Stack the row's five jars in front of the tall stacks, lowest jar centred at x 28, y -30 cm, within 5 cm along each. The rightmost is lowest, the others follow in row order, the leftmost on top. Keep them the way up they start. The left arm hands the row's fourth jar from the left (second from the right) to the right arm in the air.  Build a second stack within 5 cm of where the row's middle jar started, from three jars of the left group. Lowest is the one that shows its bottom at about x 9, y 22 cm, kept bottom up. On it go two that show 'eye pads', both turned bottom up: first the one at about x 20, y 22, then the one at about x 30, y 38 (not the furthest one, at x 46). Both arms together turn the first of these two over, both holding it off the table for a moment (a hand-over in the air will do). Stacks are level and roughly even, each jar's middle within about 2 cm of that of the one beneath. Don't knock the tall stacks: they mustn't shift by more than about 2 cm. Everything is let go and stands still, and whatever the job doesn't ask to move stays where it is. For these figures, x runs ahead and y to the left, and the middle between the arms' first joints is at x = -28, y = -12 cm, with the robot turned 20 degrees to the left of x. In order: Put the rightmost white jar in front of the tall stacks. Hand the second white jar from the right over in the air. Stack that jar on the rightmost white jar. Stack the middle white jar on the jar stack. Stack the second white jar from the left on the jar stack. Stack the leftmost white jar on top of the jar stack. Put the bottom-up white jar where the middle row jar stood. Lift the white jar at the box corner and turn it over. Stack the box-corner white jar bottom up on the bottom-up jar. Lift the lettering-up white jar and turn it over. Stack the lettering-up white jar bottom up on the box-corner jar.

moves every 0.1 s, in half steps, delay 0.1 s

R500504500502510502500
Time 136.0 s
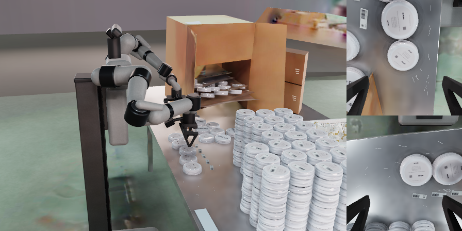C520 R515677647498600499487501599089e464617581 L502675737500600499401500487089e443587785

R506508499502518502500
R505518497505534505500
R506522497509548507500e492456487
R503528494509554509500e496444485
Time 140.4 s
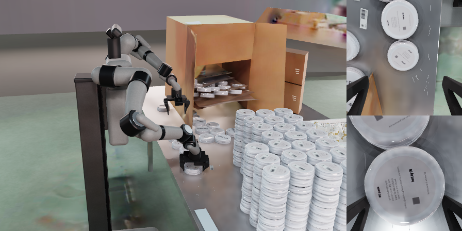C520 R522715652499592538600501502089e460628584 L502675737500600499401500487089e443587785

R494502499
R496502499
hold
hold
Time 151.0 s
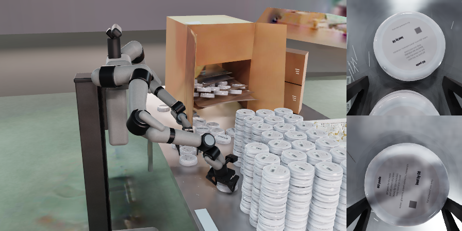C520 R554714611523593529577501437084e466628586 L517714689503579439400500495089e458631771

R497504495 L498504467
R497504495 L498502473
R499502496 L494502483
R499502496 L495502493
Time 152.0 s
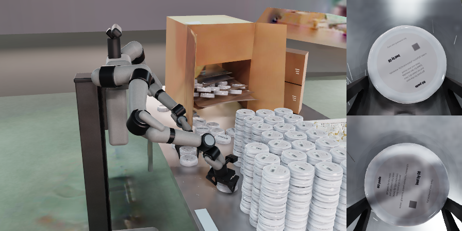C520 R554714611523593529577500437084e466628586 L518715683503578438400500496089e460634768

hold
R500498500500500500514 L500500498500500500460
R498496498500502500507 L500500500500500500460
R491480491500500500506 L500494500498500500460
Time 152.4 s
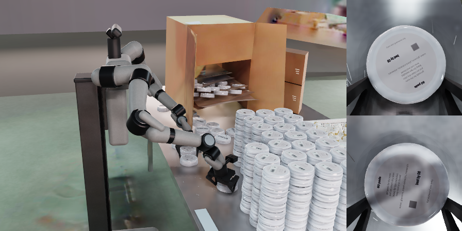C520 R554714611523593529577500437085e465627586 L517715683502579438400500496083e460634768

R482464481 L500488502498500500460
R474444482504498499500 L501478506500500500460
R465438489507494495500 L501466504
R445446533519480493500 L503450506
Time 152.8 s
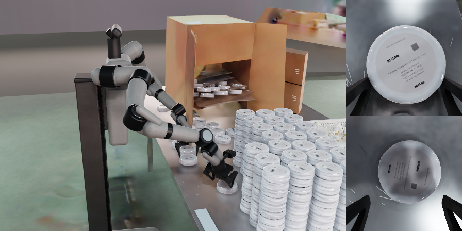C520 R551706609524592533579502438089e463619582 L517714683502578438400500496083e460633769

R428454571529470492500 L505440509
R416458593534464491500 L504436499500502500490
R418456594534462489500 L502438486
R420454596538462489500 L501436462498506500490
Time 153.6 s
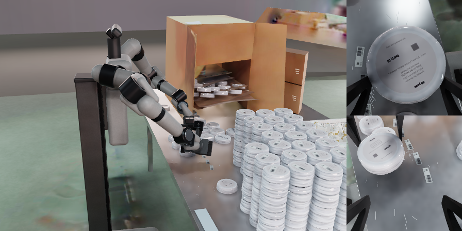C520 R524683646511558581599503485089e461594578 L518692675502579439400502499083e464626770

R460478553521482495500 L498470471
R480490529510492497500 L498482484
R490496515 L497490492
R497500504 L496494497
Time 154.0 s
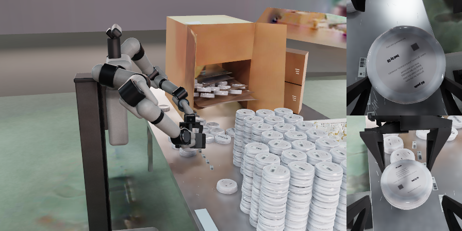C520 R518679654503548588600500497089e461596577 L519688670501579439400502501083e467625768

L496494497
L496494497
L498494498
L498496498
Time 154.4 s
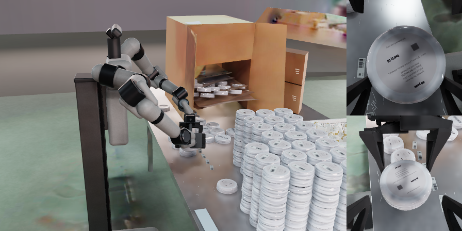C520 R517679654503548588600500497089e461596577 L518688670500579439400501502083e467625768

hold
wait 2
R500512500
R500522500
R501534508
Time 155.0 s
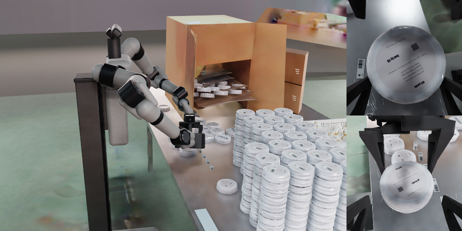C520 R517680656502547588600500497089e460599577 L518688670499579438400501502083e467625768

R507540511
R505530521
R503520523
R505506521
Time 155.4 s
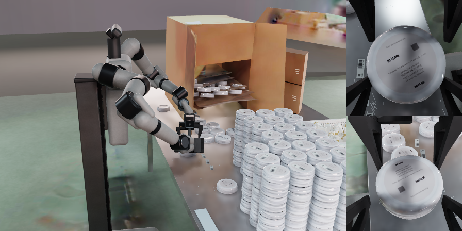C520 R517687659502547588600501497089e458608577 L518688670499579438400501502083e467625768

R505500519
R505498511
R503496505
R502496500
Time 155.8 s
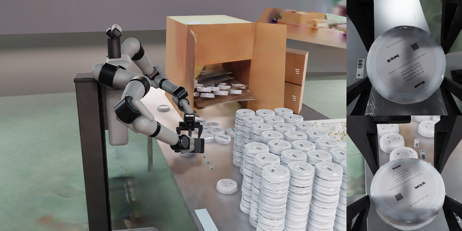C520 R517688661503547588600501496089e457612577 L518688670499579438400500502083e467625768

R504496501
R502496500
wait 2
R502498500500500500460
R500500500500500500460
R500500500500500502460
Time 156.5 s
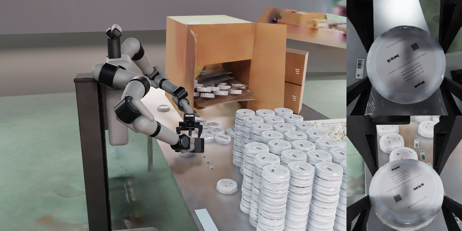C520 R517688662503547588600501497086e457612577 L517688670499579438400500502083e467625768

R500500500500500502460
R498500500500500500460
R500502500
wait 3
L500498502500500500514
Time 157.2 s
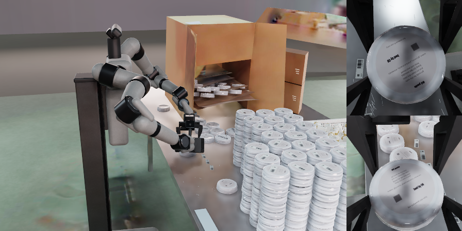C520 R517688662503547588600501497086e457612577 L517688670499579438400500502083e467625768

L501498504500500500509
L501484520500500500508
L503472535
L516458571508506497500
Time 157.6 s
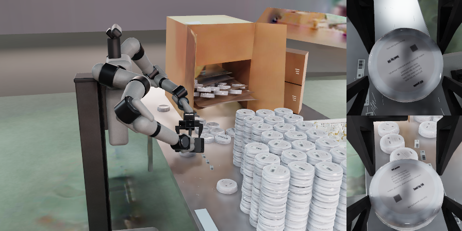C520 R517687662502547588600501497086e457612577 L517685671499578438400501503089e467623769

L525452594517512494500
R512502484500506500490 L551446612532522484500
R525506469500512500490 L565448614543530480500
R547510440500524500490 L571450615547532478500
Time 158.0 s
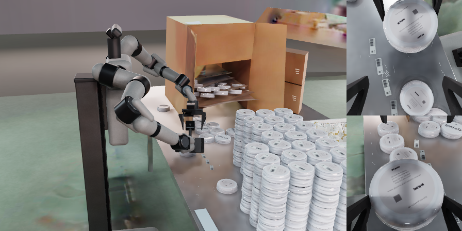C520 R518688661504547588600501496086e457612577 L524675688498587451401506516089e466609775

R562514420500534500490 L565456614547532480500
R572518403500540500490 L567456614547532478500
R573520399500540502490 L567454614547532478500
R577520398500542502490 L565452612547532480500
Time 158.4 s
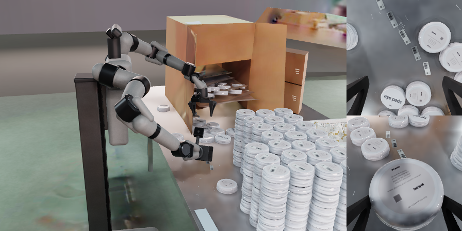C520 R531691645523547585596501473086e457611577 L538666709505598481410513543089e467594775

R581516400500542498490 L565454614549532481500
R580514402502542498490 L563456610547530482500
R578518402502542498490 L558456603543528484500
R563528422502532498490 L544468579532522486500
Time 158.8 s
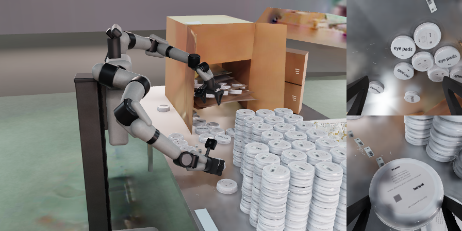C520 R545696624546548575585501447086e456616578 L551656731518598511425507566089e467585773

R552532445502520498490 L530476557523514491500
R530536474502508498490 L514490528511506495500
R520534487 L506498515
R515524494 L501500506
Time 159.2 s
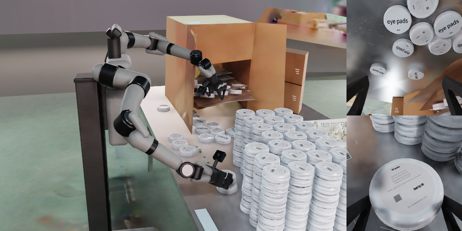C520 R553705613555548568577501437086e455628581 L556652740525594522431501573089e467583773

R515512496 L501502506
R513500496 L499502504
R508496497 L499502504
R504496499
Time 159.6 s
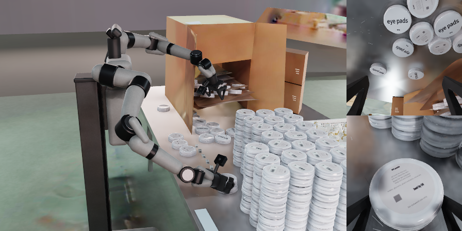C520 R555708613556547568577501436086e455633584 L556652740525594522431501573089e467583773

R503496496
R503496496
R503496496
R502496498
R502496498
R502496498
R502496498
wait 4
R500498500500500500514
R500496500500500500505
R491482489
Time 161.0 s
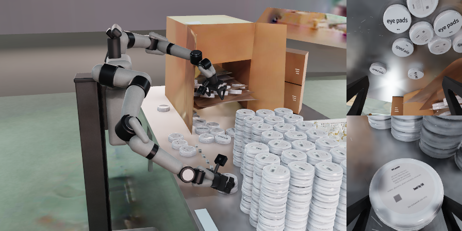C520 R555707612556547568577501436086e455632584 L556652740525594522431501573089e466583773

R485466480
R476460481
R465466487
R451484530
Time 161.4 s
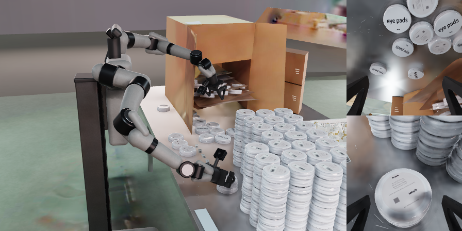C520 R553698610556546569577499437089e455624580 L556652740525594522431501573089e466583773

R447500561
R436512600497496508500
R432522612493494509500
R437520618478480511500
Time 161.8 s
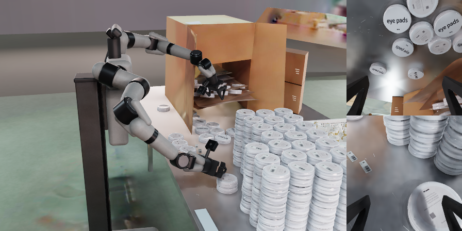C520 R545695625556547569578499438089e456613577 L556652740525594522431501573089e466583773

R441520617468470514500
R449514616462464515500
R457508617462464513500
R459504623464462513500
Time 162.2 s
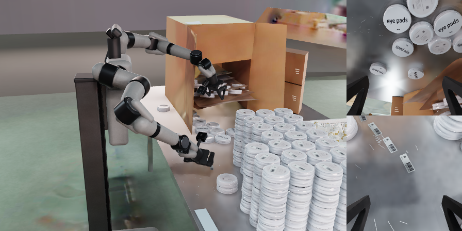C520 R532700648534569564590495457089e457616578 L556652740525594522431501573089e466583773

R458502627464460513500
R459500632466462513500
R467492633466462511500
R476500626475470507500e591536589
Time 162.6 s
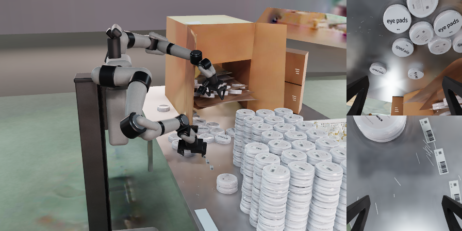C520 R521703672507588548599499487089e462632588 L556652740525594522431501573089e466583773

R482512617481478503500e582530592
R486520583488490500500
R485516565
R490512529
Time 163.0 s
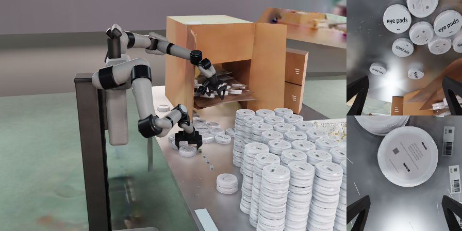C520 R517706692499592538600501501089e475639603 L556652740525594522431501573089e466583773

R493512505
R496506497
R497508495
R497506495
R497506495
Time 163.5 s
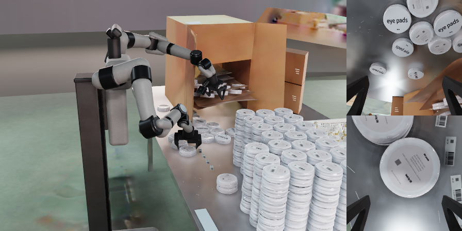C520 R516706695499592538600501501089e475640605 L556652740525594522431501573089e466583773

R496506497
R496504499
R496504499
hold
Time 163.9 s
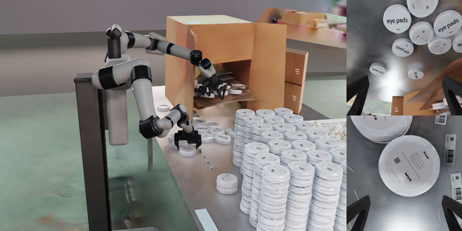C520 R516707694499593538600501501089e475640605 L556652740525594522431501573089e466583773

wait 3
R503500494
R508500489
R510500487
R510502485
R507514493
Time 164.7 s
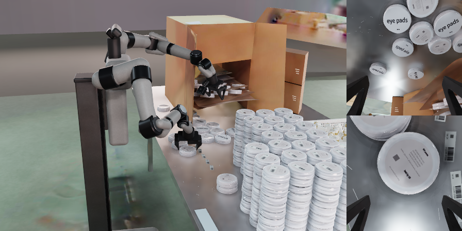C520 R517707693500593537600500501089e475640605 L556652740525594522431501573089e466583773

R504526503
R500536516
R500534530
R501522536
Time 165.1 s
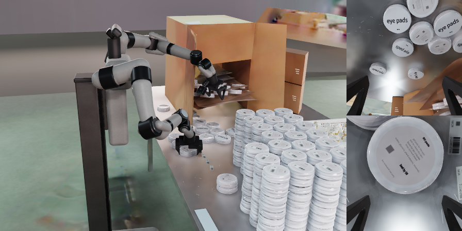C520 R518714692499593536600501500089e475642606 L556652740525594522431501573089e466583773

R497512538
R499502534
R502496531
R503496519
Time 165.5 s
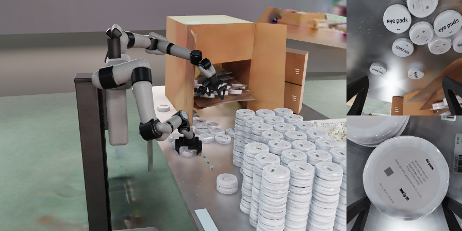C520 R517716698499593537600501500089e475645611 L556652740525594522431501573089e466583773

R503496508
R504498503
R502498502
R504496503
R504496503
R502496502
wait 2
R502498500500498500460
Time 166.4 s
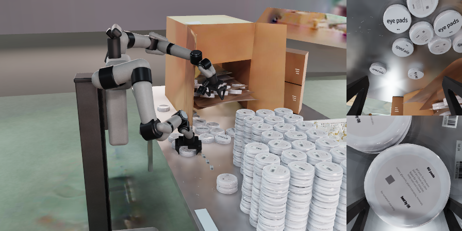C520 R517717699498593537600502500089e475646612 L556652740525594522431501573089e466583773

R502498500500498500460
R500498502500498500460
R498500500500500500460
R498500502500500500460
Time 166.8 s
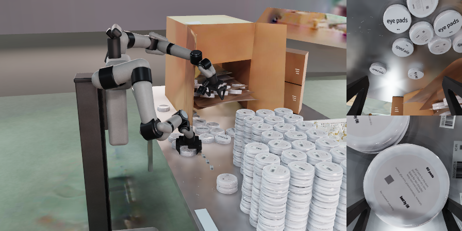C520 R518716699499593537600501501085e476645612 L556652740525594522431501573089e466583773

R500492498
R501484496
R502458488
R502436484
R511438461500504502490
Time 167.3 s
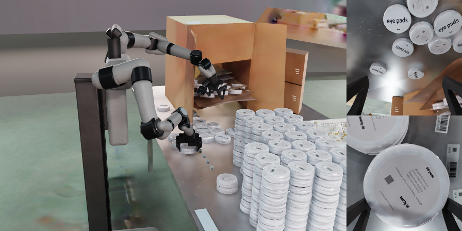C520 R518711699499593537600500501085e476644610 L556652740525594522431501573089e466583773

R518448444500510502490
R536468404498520502490
R540480384498524502490
R540492370498528502490
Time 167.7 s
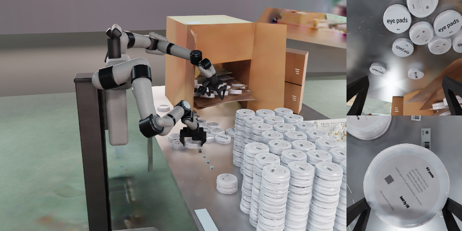C520 R525700686504592538600499492085e475637602 L556652740525594522431501573089e466583773

R533494377499526504490
R537492380499526504490
R539490378498528502490
R539490380500528502490
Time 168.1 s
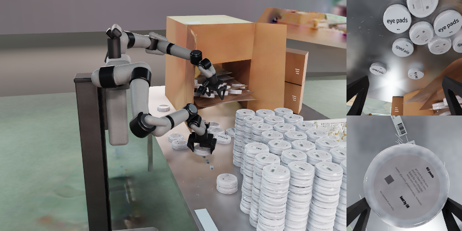C520 R535697662510593536596500472085e468632591 L556652740525594522431501573089e466583773

R537492382500526502490
R537492380500526502490e482460469
R539492376498530502490e487460474
R543490379498530502490
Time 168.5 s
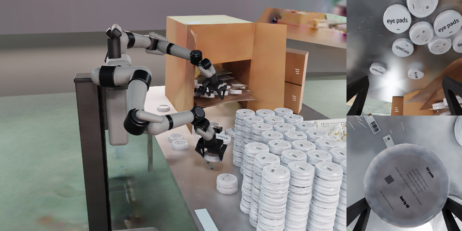C520 R544693638517592534589501454085e463626584 L556652740525594522431501573089e466583773

R545488383500530502490
R531508407500522502490
R522524432500514502490
R511538463502506502490
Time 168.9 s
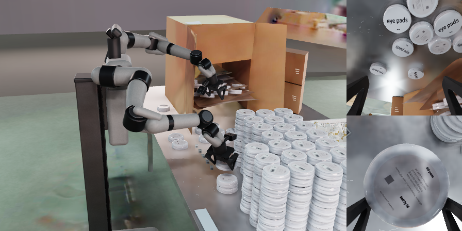C520 R553693616524593528578499438085e462623582 L556652740525594522431501573089e466583773

R507542481
R505530495
R506518497
R506506499
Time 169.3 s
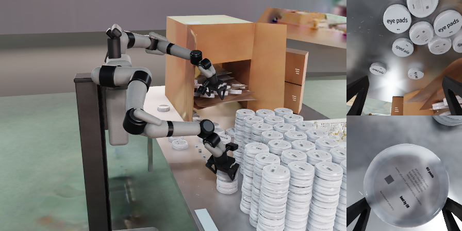C520 R554701612523593528577501436085e462626583 L556652740525594522431501573089e466583773

R504500501
R504496503
R504496501
hold
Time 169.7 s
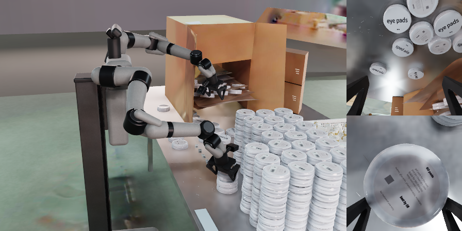C520 R554701611523593529577501436085e463626584 L556652740525594522431501573089e466583773

hold
hold
hold
R498498498500500500514
R498496498500500500505
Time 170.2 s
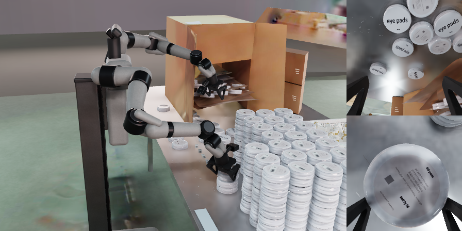C520 R554701611523593529577501437085e463626583 L556652740525594522431501573089e466583773

R489482490500500500505
R482464481
R472456482
R461462491
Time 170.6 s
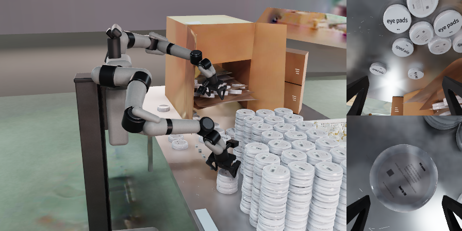C520 R554695610525592530577500437089e461623581 L556652740525594522431501573089e466583773

R446486537
R439504574497502506500
R431516616503496506500
R436516624502492502500
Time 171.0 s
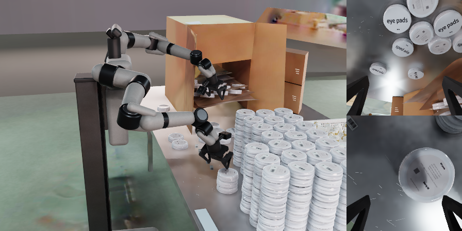C520 R545690619524593528578499437089e458620579 L556652740525594522431501573089e466583773

R441516631502482502500
R451510631502472498500
R463504622501470496500
R462506624499468496500
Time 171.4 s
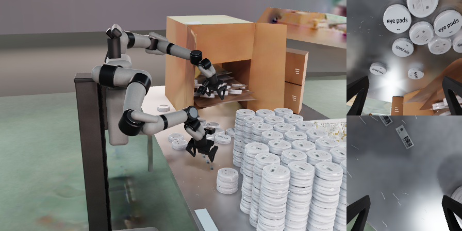C520 R532695645516593533586503450089e460627583 L556652740525594522431501573089e466583773

R460506630501468496500
R462504630503468496500e552516548
R462506630502468498500e557514554
R469508623499468496500
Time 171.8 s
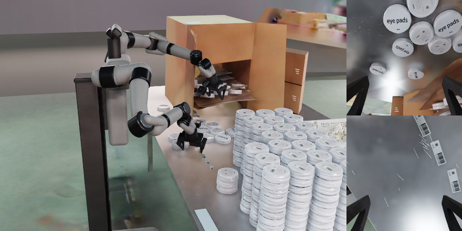C520 R520699672507593536596503472089e468632592 L556652740525594522431501573089e466583773

R470506629501468494500
R459510632500468498500
R456520625500476500500
R461524622502482498500
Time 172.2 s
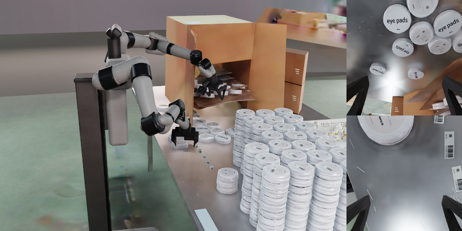C520 R512702697501593537600501494089e478637606 L556652740525594522431501573089e466583773

R471526589502490500500
R480524560
R496512528
R497508506
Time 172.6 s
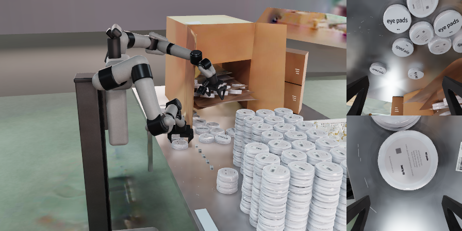C520 R507706713498592538600501502089e482643619 L556652740525594522431501573089e466583773

R494504499
R496504497
R496504497
R496502497
hold
